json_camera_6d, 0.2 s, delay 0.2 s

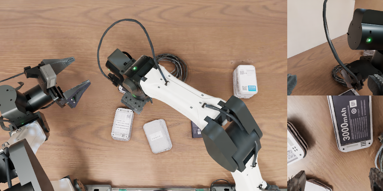R -8 4 858, 1 22 98, 58 -80 17, 70. L -178 -63 727, 82 -55 17, 57 76 -30, 75. Camera 890, -2 -33 -95
{"right": {"position": [-0.008, 0.004, 0.858], "rotation": [-0.817, -0.561, 0.134, 0.577, -0.798, 0.174], "gripper": 0.070}, "left": {"position": [-0.178, -0.063, 0.727], "rotation": [-0.030, -0.345, -0.938, 0.572, 0.764, -0.299], "gripper": 0.075}}

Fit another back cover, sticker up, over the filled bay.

{"right": {"position": [0.034, 0.106, 0.810], "rotation": [-0.389, -0.897, 0.212, 0.917, -0.353, 0.187], "gripper": 0.071}, "left": {"position": [-0.178, -0.063, 0.727], "rotation": [-0.030, -0.346, -0.938, 0.572, 0.764, -0.300], "gripper": 0.076}}
